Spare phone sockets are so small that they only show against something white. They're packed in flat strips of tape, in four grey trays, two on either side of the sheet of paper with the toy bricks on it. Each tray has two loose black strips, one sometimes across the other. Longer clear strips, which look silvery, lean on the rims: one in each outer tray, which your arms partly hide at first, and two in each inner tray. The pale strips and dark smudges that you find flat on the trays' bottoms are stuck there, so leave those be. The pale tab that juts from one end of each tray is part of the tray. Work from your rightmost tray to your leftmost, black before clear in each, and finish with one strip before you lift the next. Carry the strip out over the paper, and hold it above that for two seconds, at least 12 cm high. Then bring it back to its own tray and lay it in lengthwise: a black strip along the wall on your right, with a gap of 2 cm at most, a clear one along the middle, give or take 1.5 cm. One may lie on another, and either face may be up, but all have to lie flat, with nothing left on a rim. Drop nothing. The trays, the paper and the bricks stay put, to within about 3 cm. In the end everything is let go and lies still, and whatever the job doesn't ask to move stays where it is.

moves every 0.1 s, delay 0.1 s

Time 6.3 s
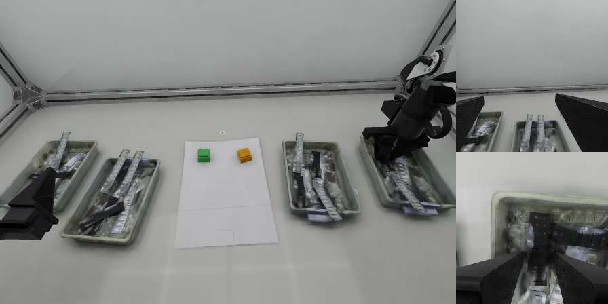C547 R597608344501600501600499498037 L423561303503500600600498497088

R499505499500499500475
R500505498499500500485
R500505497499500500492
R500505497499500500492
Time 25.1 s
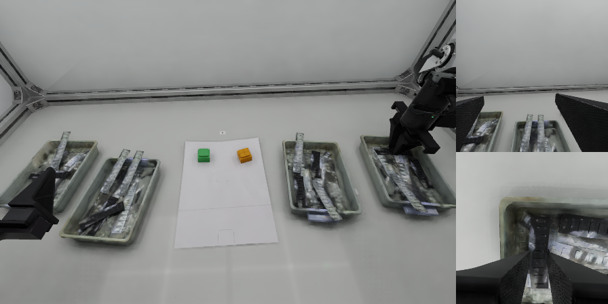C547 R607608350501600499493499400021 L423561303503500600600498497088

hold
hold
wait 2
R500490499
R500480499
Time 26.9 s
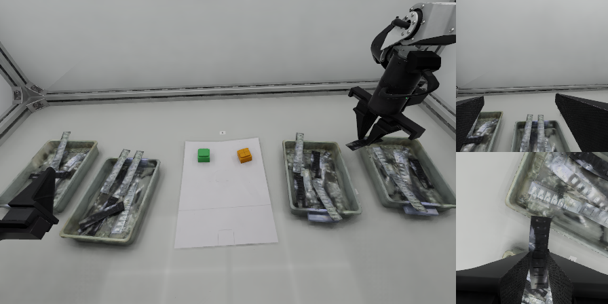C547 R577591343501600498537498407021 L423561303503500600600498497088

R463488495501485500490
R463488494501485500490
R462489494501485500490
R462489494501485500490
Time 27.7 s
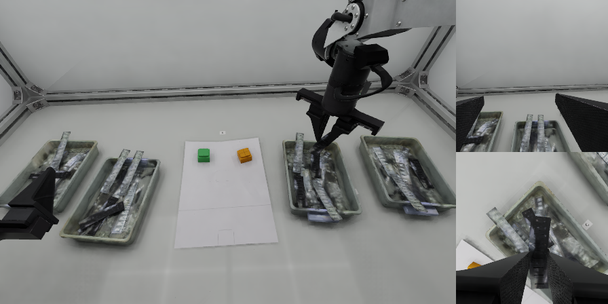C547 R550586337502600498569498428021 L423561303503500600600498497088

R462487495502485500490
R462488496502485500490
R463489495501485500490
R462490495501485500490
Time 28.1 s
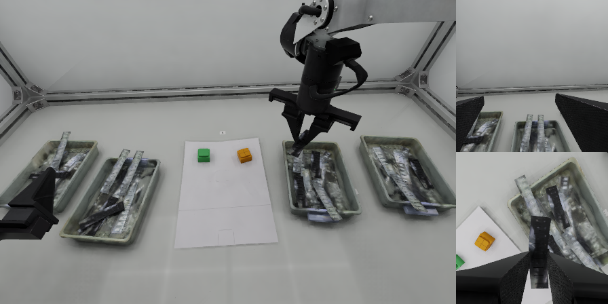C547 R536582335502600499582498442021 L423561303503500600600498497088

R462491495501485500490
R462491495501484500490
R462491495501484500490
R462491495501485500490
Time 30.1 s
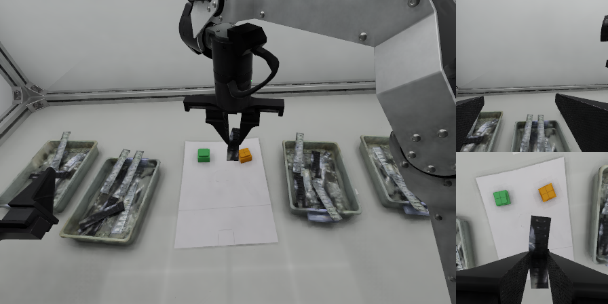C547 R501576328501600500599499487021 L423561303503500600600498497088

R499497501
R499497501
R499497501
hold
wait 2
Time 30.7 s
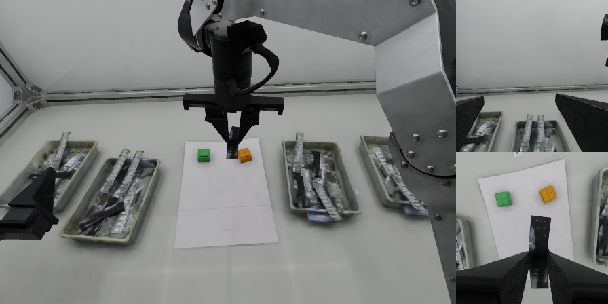C547 R501575328501600501599499488021 L423561303503500600600498497088

hold
hold
hold
hold
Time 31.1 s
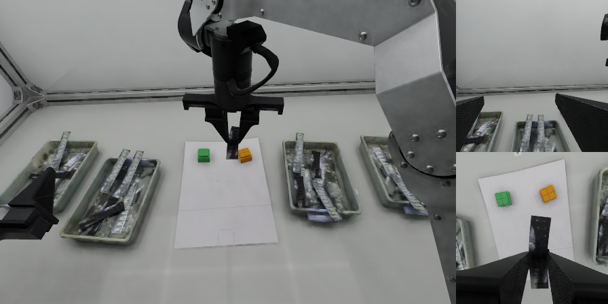C547 R501575328501600501599499488021 L423561303503500600600498497088

hold
hold
hold
hold
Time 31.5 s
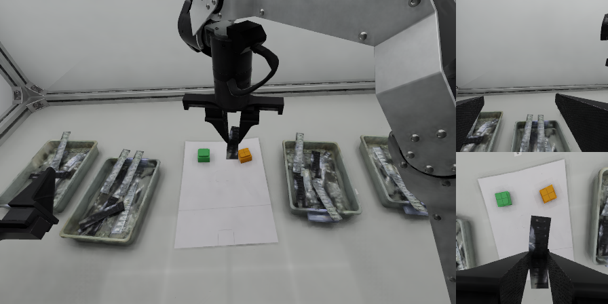C547 R501575328501600501599499488021 L423561303503500600600498497088

hold
hold
hold
hold
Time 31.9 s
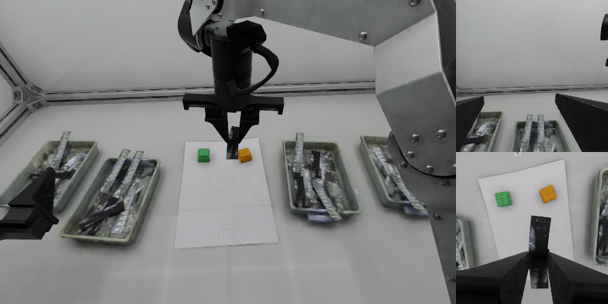C547 R501575328501600501599499488021 L423561303503500600600498497088

hold
hold
hold
hold
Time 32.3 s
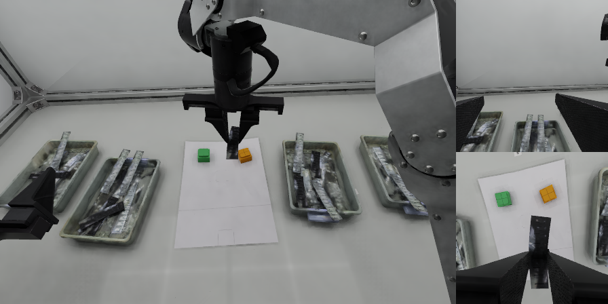C547 R501575328501600501599499488021 L423561303503500600600498497088

hold
hold
hold
hold
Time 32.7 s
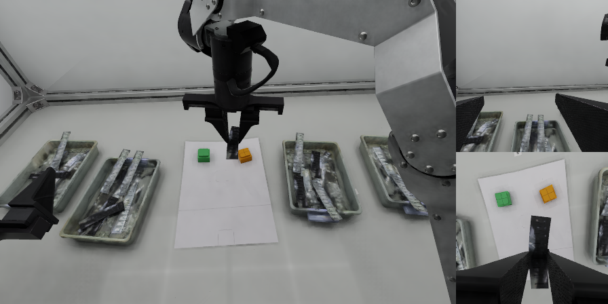C547 R501575328501600501599499488021 L423561303503500600600498497088

R514503500
R527505500
R537505500
R540502502
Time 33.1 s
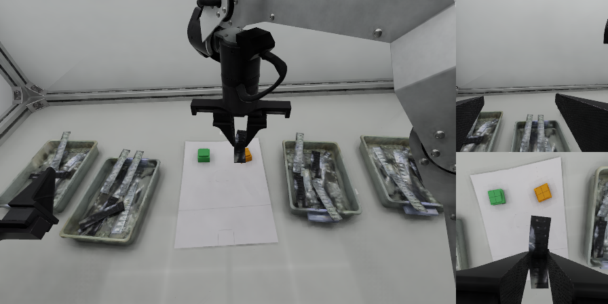C547 R506577328502600500599498490021 L423561303503500600600498497088

R539502501
R538503501
R538503501
R538503501
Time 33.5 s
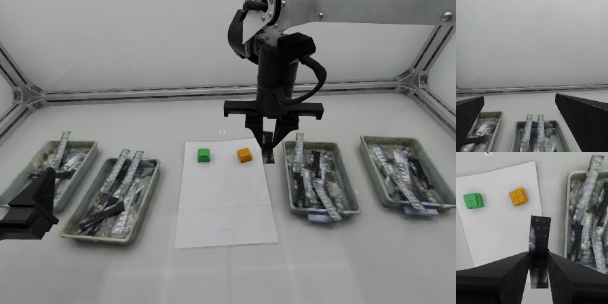C547 R520579329502600500599498490021 L423561303503500600600498497088

R538503500
R538504500
R538504500
R538504501
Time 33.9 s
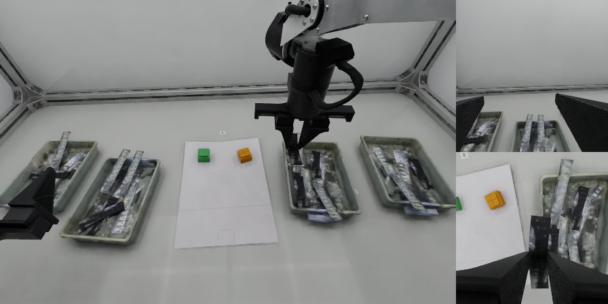C547 R533581329502600500600498490021 L423561303503500600600498497088

R538504501
R538505500
R538505500
R538505500
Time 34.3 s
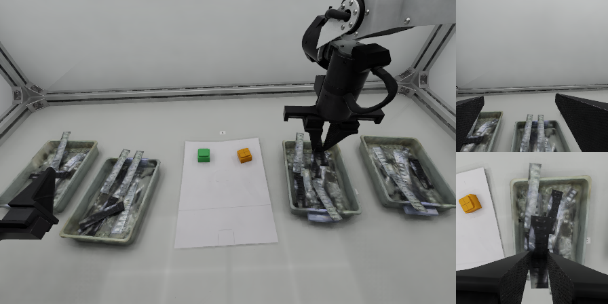C547 R547583330502600500600498490021 L423561303503500600600498497088

R538505500
R538505500
R538505500
R538505500
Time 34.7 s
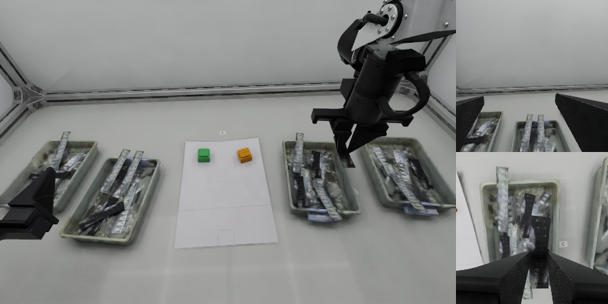C547 R561585330502600500600498490021 L423561303503500600600498497088

R538505500
R537506500
R537506500
R537507500
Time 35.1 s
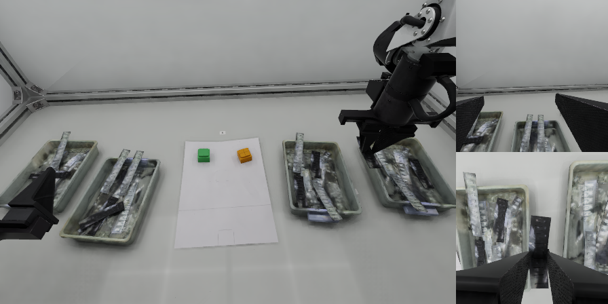C547 R574587331502600501600498490021 L423561303503500600600498497088

R538508500
R538508500
R537507501
R537506501
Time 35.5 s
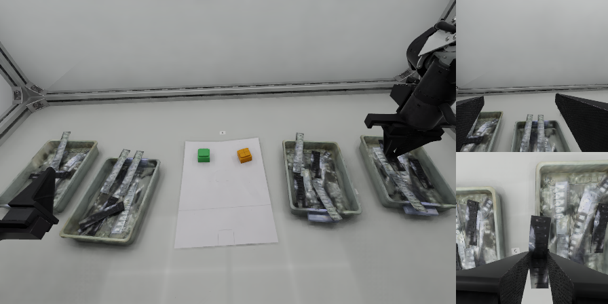C547 R588589331502600500600498490021 L423561303503500600600498497088

R537506501
R538507501
R538508501
R537509501
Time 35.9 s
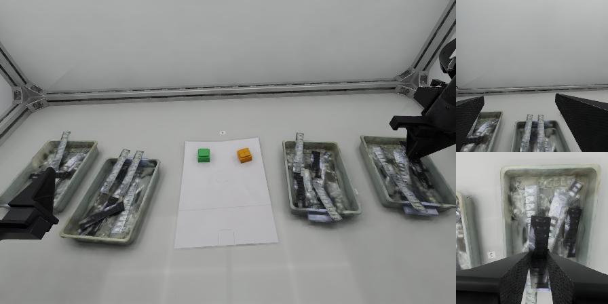C547 R601591331502600500600498490021 L423561303503500600600498497088

R530517501
R521522501
R513521499
R507519498
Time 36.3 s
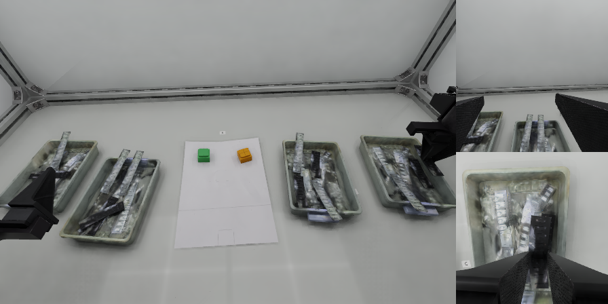C547 R611597333502600501599498489021 L423561303503500600600498497088

R503517498
R501515498
R501513498
R501511498
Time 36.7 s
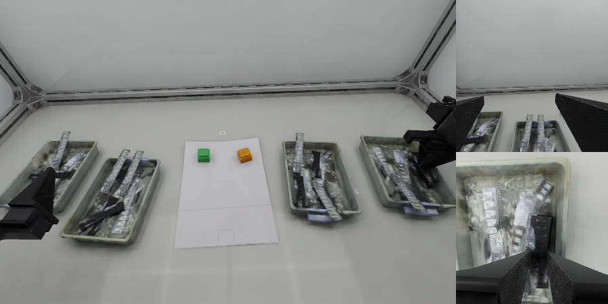C547 R612602333502600501599498489021 L423561303503500600600498497088

R501510498
R501509498
R501507498
R500506498
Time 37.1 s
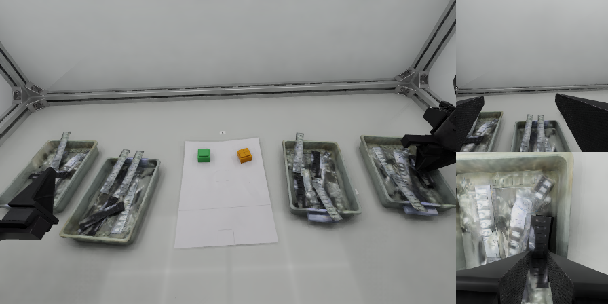C547 R613605332502600501599498489021 L423561303503500600600498497088

R499504499500501501514
R497502499500501501509
R498501499500501501505
hold
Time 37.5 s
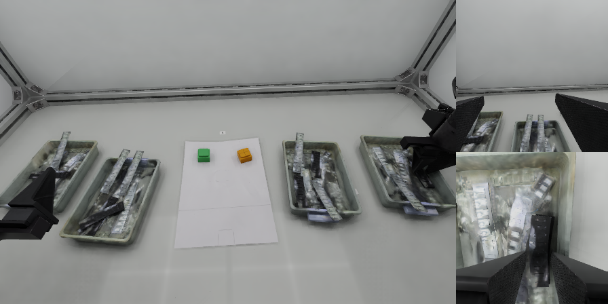C547 R613606332502600501599499489030 L423561303503500600600498497088

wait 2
R499492499
R499483499
R494472496496501500506
R490462495494501500506
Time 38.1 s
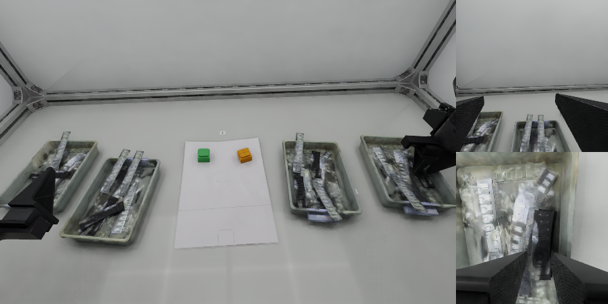C547 R612603331500600498599500488030 L423561303503500600600498497088

R482473491493501500500
R477486488493501500500
R484496491495500501500
R484499490495500501500
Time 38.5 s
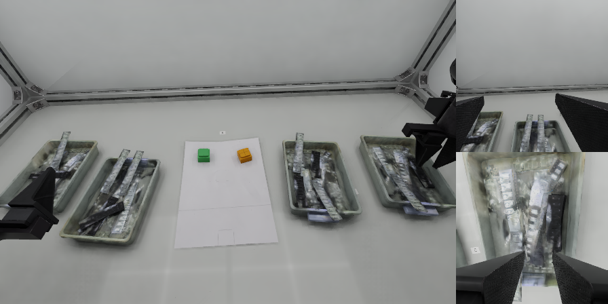C547 R605595327499599489599499487035 L423561303503500600600498497088

R484499489495501500500
R482499487494500500500
R488498493497500500500
R491498494498500500500
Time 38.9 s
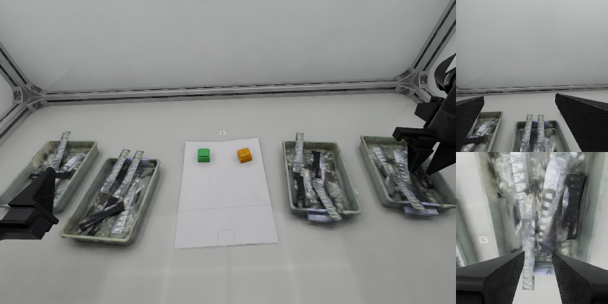C547 R600595323498598482599499486035 L423561303503500600600498497088

R492499494497501500500
R491499493497500500500
R492499495497500500500
R493499494
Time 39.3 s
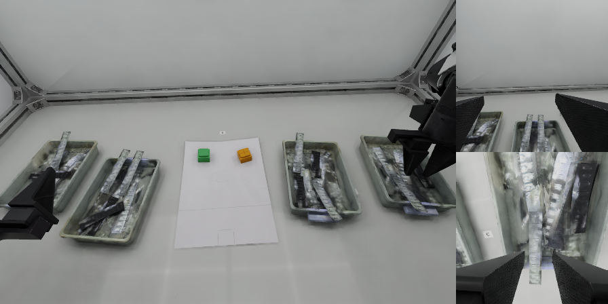C547 R597595321498598479599499486035 L423561303503500600600498497088

R494499495498501500500
R493499495
R495499497498500500500
R497499498
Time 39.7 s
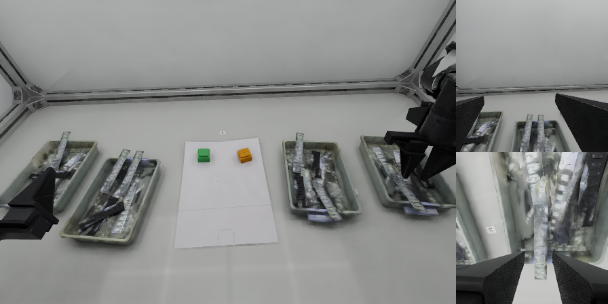C547 R595595319497597476599499485035 L423561303503500600600498497088

hold
hold
hold
R502507499501500500500
R504514498
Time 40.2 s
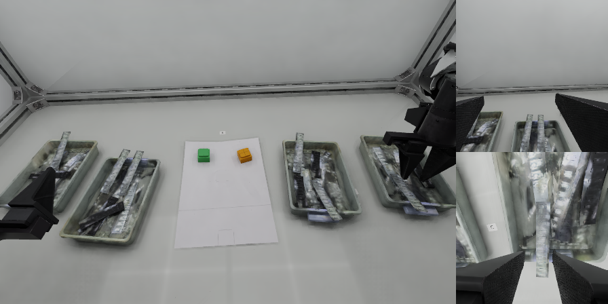C547 R594595319497597476599499485035 L423561303503500600600498497088

R505516496501500500500
R504515495
R503513495
R501511496
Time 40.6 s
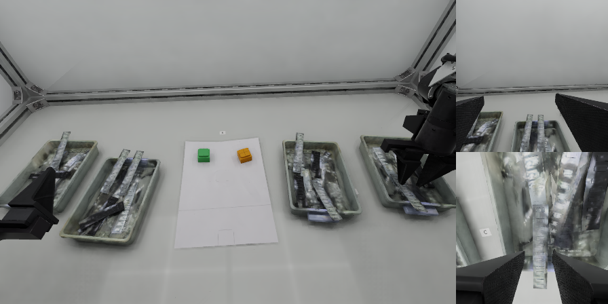C547 R595600318497597477599499485035 L423561303503500600600498497088

R501510496
R501509497
R501509497
R502507497
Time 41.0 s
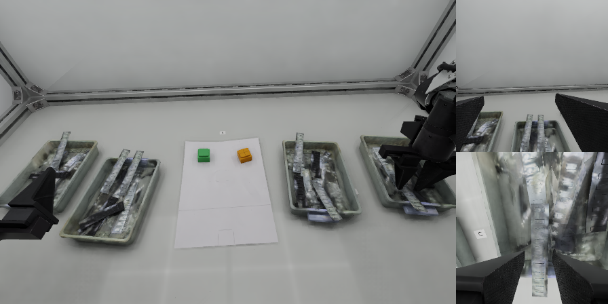C547 R595603317497597477599499485035 L423561303503500600600498497088

R502505497
R501504498
R501503498
R501503498
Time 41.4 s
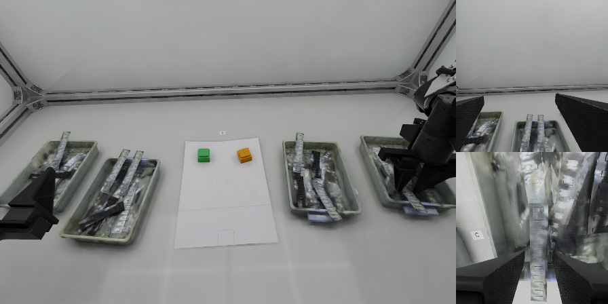C547 R595604317497597477599499485035 L423561303503500600600498497088

R501502499500500500475
R501502499500500500475
R501501499500500500485
R501502499500500500492
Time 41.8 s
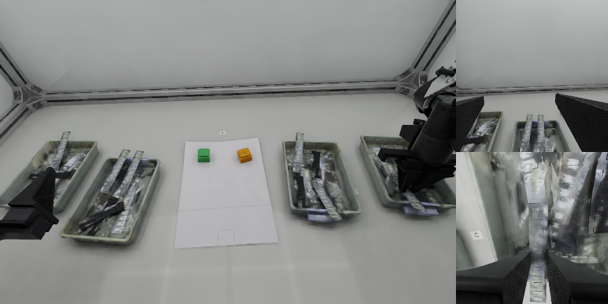C547 R595605317497597477599499485019 L423561303503500600600498497088

R501501499500500500492
R501501499500500500492
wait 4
R501490499
R500480499
R490467502501500500490
R481458508504499499490
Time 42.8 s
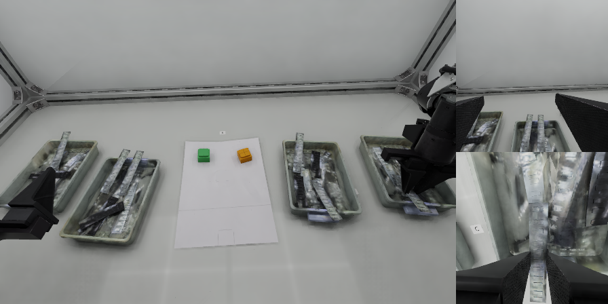C547 R595602315497597475599499485019 L423561303503500600600498497088

R470467509505499499490
R464479510505499499490
R460487508504498500490
R459489506503498500490
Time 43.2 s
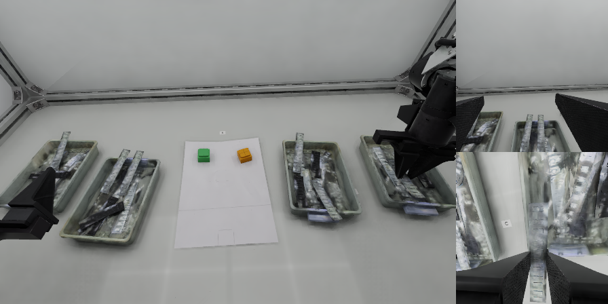C547 R586592318498598480599499484019 L423561303503500600600498497088

R460489505503498500490
R460489505504497500490
R460489505504498500490
R459489505503498500490
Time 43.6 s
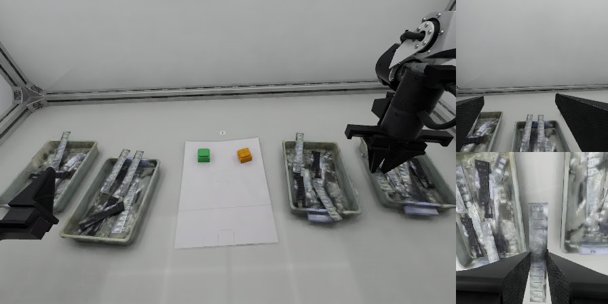C547 R572590320499599483599499485019 L423561303503500600600498497088

R459489506503498500490
R459488506504498500490
R459488506504498500490
R459488505503497500490
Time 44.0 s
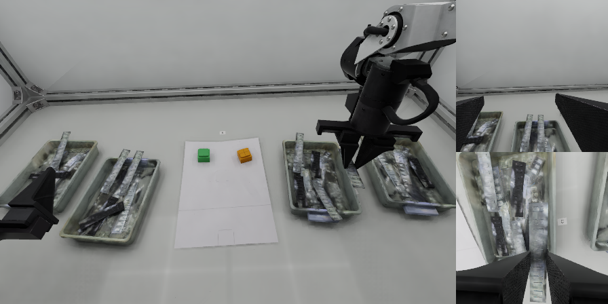C547 R558587321500599486599498485019 L423561303503500600600498497088

R459489506503497501490
R458490505503498501490
R459491505503498500490
R459490504503498500490
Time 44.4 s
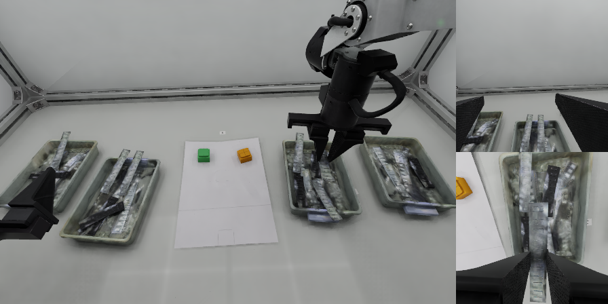C547 R544584323500600490599499486019 L423561303503500600600498497088

R459490504503498500490
R459491504502498500490
R459491505502498500490
R459492505503498500490
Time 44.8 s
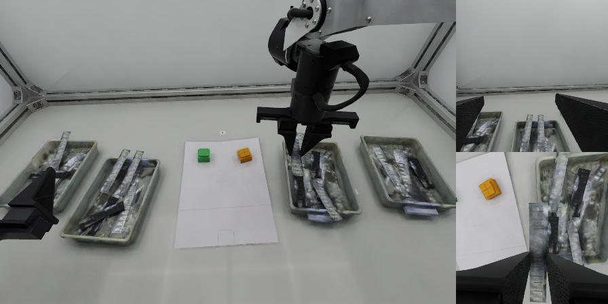C547 R530581325500600494599499487019 L423561303503500600600498497088

R460491504503498500490
R460491503503498500490
R462492503
R466493502502498500490
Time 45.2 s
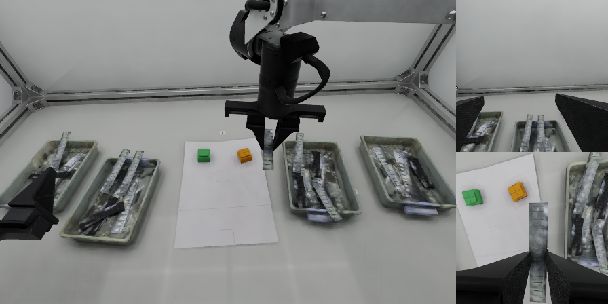C547 R517578327500600497599499487019 L423561303503500600600498497088

R473495502
R483496501
R486496500
R486496500501500499490
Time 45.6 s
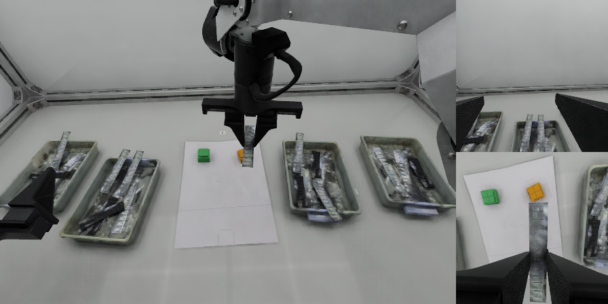C547 R508577328501600499599499489019 L423561303503500600600498497088

R485495500
R486496499
R488496499
R489497499
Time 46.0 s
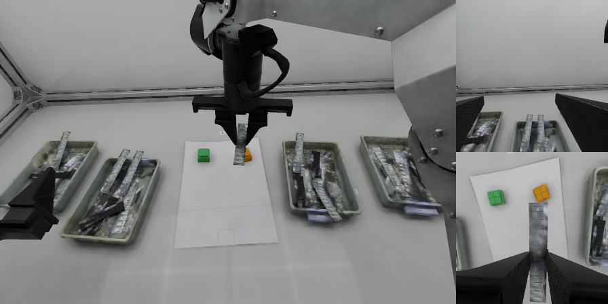C547 R505576328501600500599499489019 L423561303503500600600498497088

R490497499501500500490
R490496499
R493496499
R495497499
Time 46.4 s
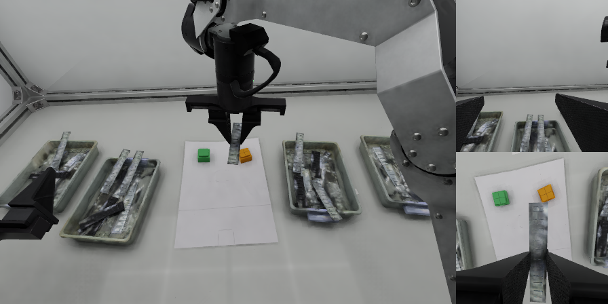C547 R502576329502600500599498489019 L423561303503500600600498497088

R497498498
R497497498
R497497498
R498498498
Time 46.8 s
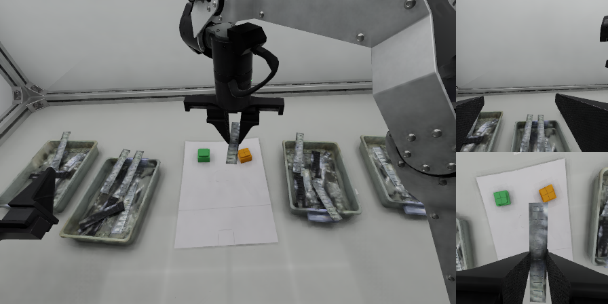C547 R501575329502600500599498489019 L423561303503500600600498497088

hold
hold
hold
hold
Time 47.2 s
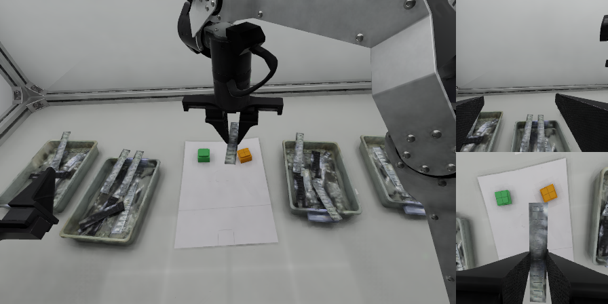C547 R501575328502600500599499489019 L423561303503500600600498497088

hold
hold
hold
hold
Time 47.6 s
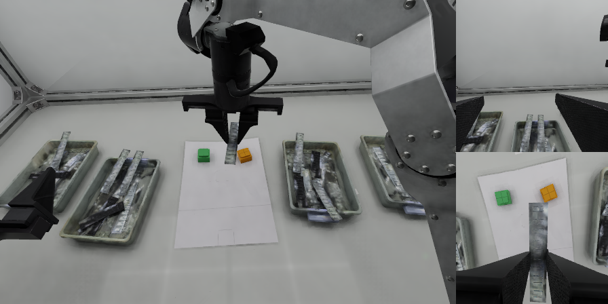C547 R501575328502600500599499489019 L423561303503500600600498497088

hold
hold
hold
hold
